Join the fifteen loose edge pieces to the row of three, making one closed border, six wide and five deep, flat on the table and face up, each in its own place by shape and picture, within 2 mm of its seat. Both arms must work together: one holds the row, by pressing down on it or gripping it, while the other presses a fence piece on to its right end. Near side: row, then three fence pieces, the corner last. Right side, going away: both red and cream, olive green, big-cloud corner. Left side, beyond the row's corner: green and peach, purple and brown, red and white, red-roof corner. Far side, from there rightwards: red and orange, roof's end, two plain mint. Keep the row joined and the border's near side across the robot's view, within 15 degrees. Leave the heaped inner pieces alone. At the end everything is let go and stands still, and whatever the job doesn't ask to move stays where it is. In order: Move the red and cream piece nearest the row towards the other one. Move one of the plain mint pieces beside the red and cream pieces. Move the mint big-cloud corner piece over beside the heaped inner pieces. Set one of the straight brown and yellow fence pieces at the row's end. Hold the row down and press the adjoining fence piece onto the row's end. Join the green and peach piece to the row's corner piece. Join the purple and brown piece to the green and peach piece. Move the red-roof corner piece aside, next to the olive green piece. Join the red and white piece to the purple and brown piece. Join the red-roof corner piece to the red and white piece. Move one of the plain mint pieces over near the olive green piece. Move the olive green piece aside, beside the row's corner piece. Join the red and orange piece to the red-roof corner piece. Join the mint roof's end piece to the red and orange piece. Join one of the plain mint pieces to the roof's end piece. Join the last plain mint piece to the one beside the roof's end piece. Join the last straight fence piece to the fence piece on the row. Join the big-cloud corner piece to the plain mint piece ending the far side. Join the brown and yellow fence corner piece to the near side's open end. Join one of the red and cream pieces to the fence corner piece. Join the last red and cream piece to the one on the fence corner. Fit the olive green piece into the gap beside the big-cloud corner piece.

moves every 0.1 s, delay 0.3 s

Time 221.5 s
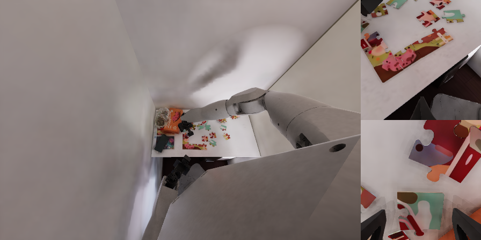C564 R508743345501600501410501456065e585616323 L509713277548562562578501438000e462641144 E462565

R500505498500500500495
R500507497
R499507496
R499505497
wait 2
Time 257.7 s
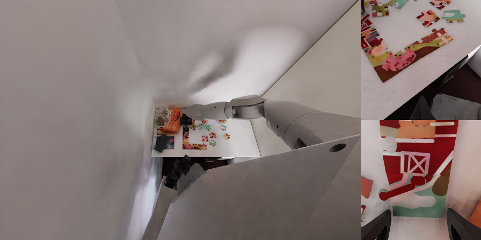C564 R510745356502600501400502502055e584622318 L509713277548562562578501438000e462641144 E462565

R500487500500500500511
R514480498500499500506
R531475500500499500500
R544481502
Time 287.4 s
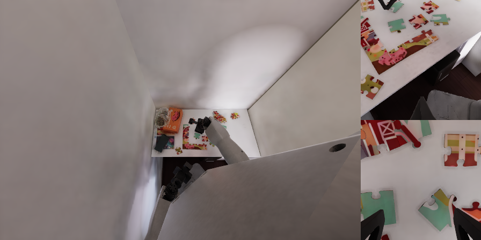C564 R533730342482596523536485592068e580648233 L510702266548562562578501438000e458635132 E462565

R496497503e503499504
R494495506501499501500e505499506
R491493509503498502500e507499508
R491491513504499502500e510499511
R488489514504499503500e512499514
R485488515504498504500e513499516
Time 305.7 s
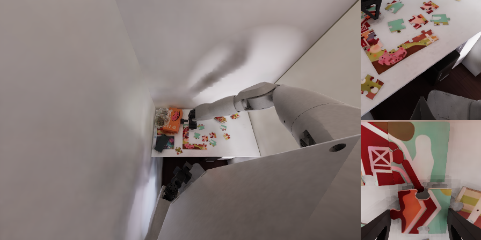C564 R523744349502600499505501600055e593610326 L510702266548562562578501438000e458635132 E462565

R498498501
R498498501
R498498501
R499498501
R499499501
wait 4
R498500499
R497502498
R497501499
R499501499
hold
hold
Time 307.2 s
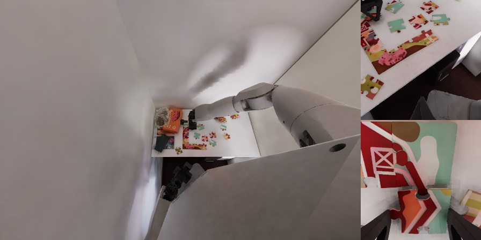C564 R522744349501600498505501600055e593611326 L510702266548562562578501438000e458635132 E462565

hold
hold
R502501497
R502502496
R501501497
R501500498
hold
hold
R501500499
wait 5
R500499500500500500514
R500499500500500500506
hold
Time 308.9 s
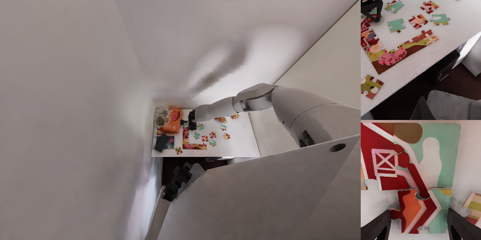C564 R522745349501600499505501600055e592611326 L510702266548562562578501438000e458635132 E462565

hold
hold
hold
R500500502500500500506
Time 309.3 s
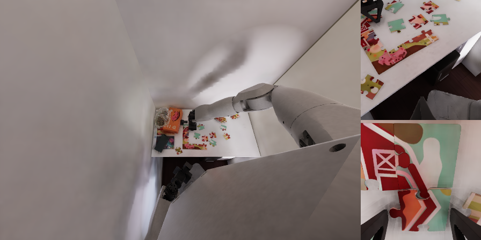C564 R522745349501600499505501600061e592611326 L510702266548562562578501438000e458635132 E462565

R499500503500500500506
R499500503
hold
hold
hold
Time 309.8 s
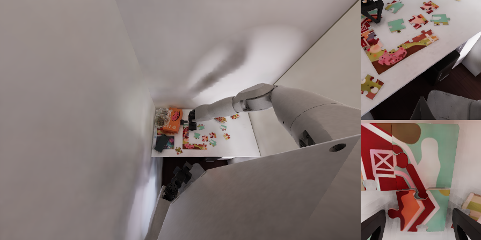C564 R522745349501600499505501600066e592611326 L510702266548562562578501438000e458635132 E462565

hold
R500499500500500500495
R500499500500500500495
R501499500500500500494
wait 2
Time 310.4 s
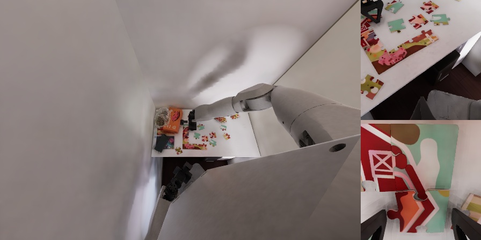C564 R522745349501600499505501600061e592611326 L510702266548562562578501438000e458635132 E462565

hold
hold
R500499500500500500506
R500499500500500500506
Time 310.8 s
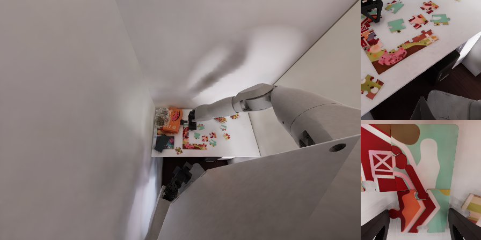C564 R522745349501600499505501600058e592611326 L510702266548562562578501438000e458635132 E462565

R501492503
R503485507
R503485507
R503488508e509496500
R502494503e506500497
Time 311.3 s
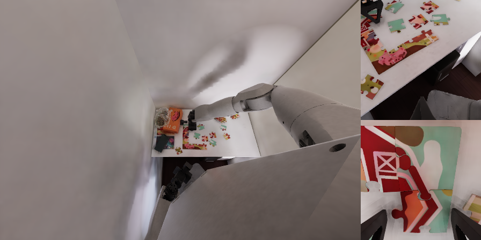C564 R522743348500600497504503600063e593610326 L510702266548562562578501438000e458635132 E462565

R501498497
R505502494
R503502495
R501500498
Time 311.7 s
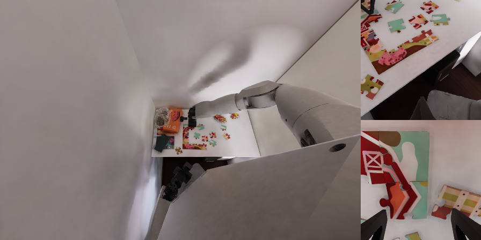C564 R522739353499600500505500600063e595609327 L510702266548562562578501438000e458635132 E462565

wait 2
R511490500500494500506
R523481500500488500506
R535484503500487500500
R537489514502490500500
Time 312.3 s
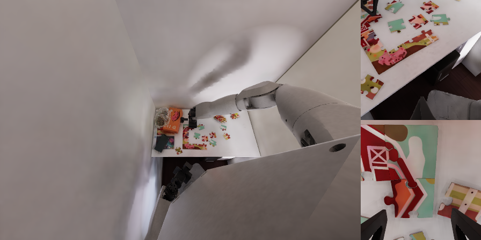C564 R523739350500600498501502600065e597607327 L510702266548562562578501438000e458635132 E462565

R532494511501492500500e524491496
R517497503500495500500e517499492
R510504496500497500500
R509508491499495500500
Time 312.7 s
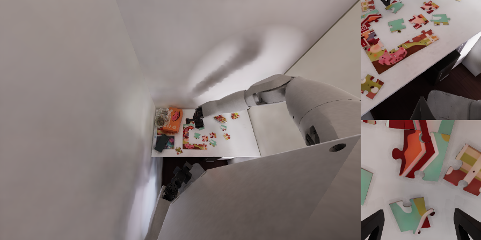C564 R537734353502600499485501599068e605601329 L510702266548562562578501438000e458635132 E462565

R508507495499495500500
R506505500500495500500
R507506502500495500500e504506493
R507506501500495500500e505507492
